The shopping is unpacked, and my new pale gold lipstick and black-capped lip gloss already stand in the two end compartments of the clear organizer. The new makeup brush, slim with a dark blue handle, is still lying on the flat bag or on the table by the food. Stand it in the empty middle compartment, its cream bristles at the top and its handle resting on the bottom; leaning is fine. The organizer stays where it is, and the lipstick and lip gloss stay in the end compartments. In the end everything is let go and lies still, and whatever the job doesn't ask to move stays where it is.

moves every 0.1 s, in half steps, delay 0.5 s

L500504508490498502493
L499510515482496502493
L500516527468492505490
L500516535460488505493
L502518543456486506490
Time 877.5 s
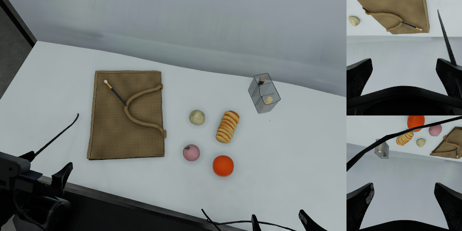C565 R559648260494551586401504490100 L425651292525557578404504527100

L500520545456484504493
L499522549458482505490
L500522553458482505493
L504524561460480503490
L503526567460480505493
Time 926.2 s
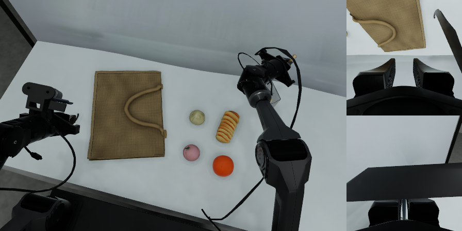C565 R599670380577536553555507417006 L429652321514581557403501523027

R500492498
hold
hold
R498504500
R498504500
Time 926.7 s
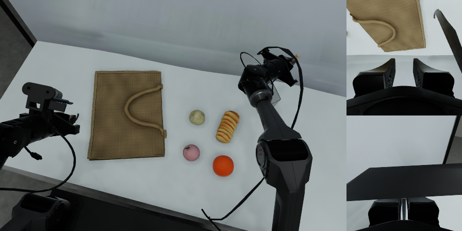C565 R600667380578534552553507416006 L429652321514581557403501523027

R498504500
R498504500
R500504500
R498504500
hold
R501522496
R503540493
R497564495
R492580500
R488582503
R486586503
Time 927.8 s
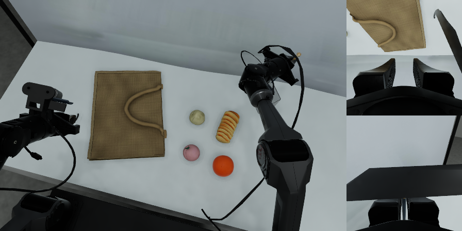C565 R600667380578534552553507416006 L429652321514581557403501523027

R486580503
R482572504
R482562504
R486546503
R486538503
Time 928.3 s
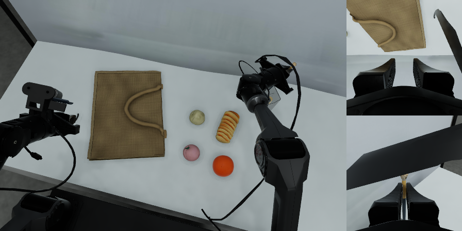C565 R601680378579533551551507415006 L429652321514581557403501523027

R488534503
R490532502
R490530500
R490528500
R490528500
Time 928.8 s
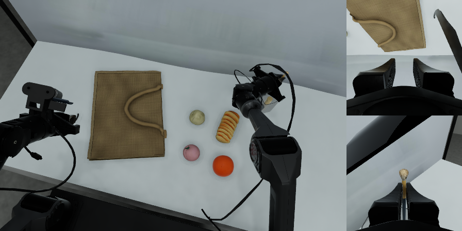C565 R599690378579533551552508415006 L429652321514581557403501523027

R490528500
R492524500
R494518499
R494512501
R494510501
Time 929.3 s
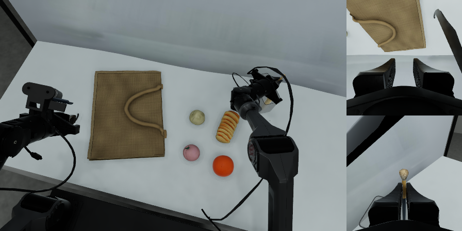C565 R598694378579534552552508415006 L429652321514581557403501523027

R494508501
R494506501
R496504501
hold
hold
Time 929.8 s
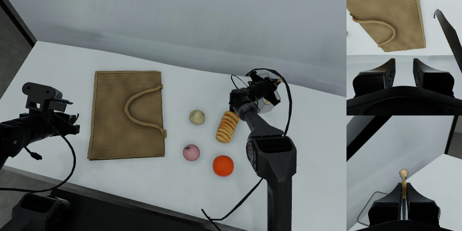C565 R598696378579534552552508415006 L429652321514581557403501523027

hold
R500502500500500500540
R500502500500500500540
R500500500500500500540
R500498500500500500521
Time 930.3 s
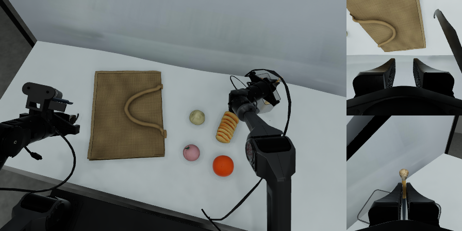C565 R597697378579534552553507415006 L429652321514581557403501523027

R500496500500500500507
hold
hold
hold
R488486494
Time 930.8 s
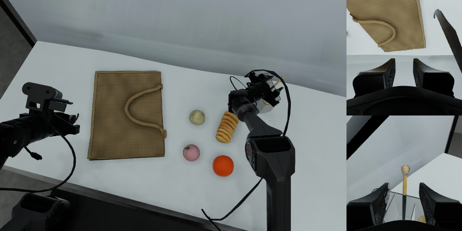C565 R597698377579534552553507415055 L429652321514581557403501523027

R478478486
R461454474
R451436464
R443414458
R440402454
R444400453
R451406456
R472442467
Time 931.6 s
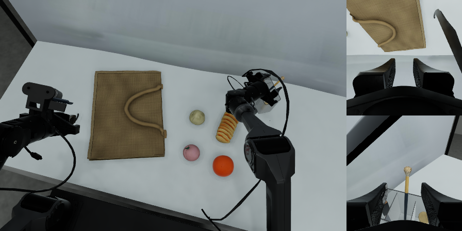C565 R592692375578533553554507416055 L429652321514581557403501523027

R489476480
R501500487
R506508488
R504508491
R504506491
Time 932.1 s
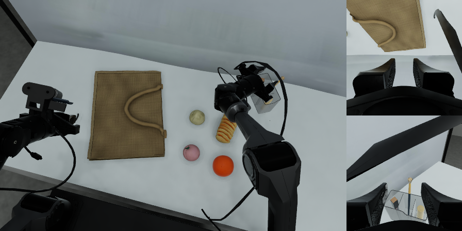C565 R580671369578532553554509416055 L429652321514581557403501523027

R505504495
R503500497
hold
hold
hold
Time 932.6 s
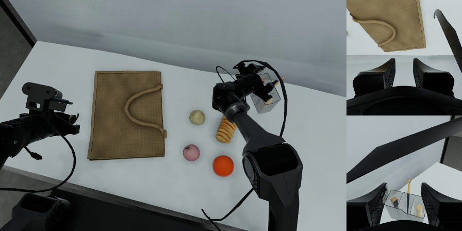C565 R580671368579533552553507416055 L429652321514581557403501523027

hold
hold
hold
hold
hold
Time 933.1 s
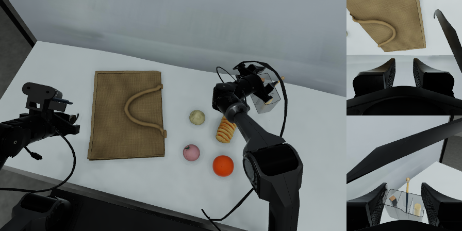C565 R580671367579533552553507416055 L429652321514581557403501523027

hold
hold
hold
hold
hold
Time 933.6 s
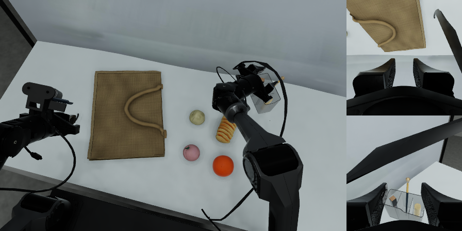C565 R580671367579533552553507416055 L429652321514581557403501523027

hold
hold
hold
hold
hold
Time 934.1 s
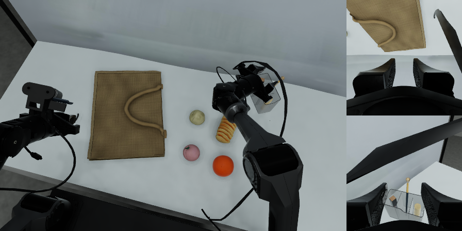C565 R580671367579533552553507416055 L429652321514581557403501523027

done
